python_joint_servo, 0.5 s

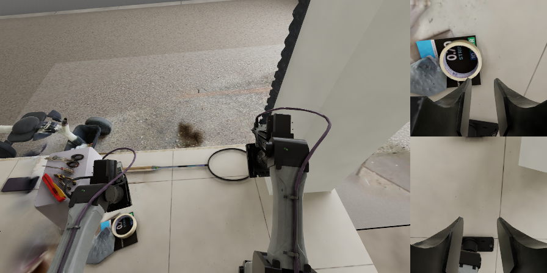R joints -11 86 111 -88 -6 -10, 276 -252 301, 47 1 -88, 0 -100 -1, 42. L joints 1 72 65 -58 -4 -10, 263 219 160, 42 7 -90, 20 -98 2, 28. Camera -42 -57 886, 64 -4 -77, -7 -100 0
right.servo_j([-0.192, 1.497, 1.933, -1.530, -0.107, -0.169])
right.gripper.move(0.042)
left.servo_j([0.020, 1.263, 1.142, -1.011, -0.071, -0.178])
left.gripper.move(0.028)

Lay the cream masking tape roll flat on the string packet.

left.servo_j([0.020, 1.286, 1.137, -1.006, -0.072, -0.168])
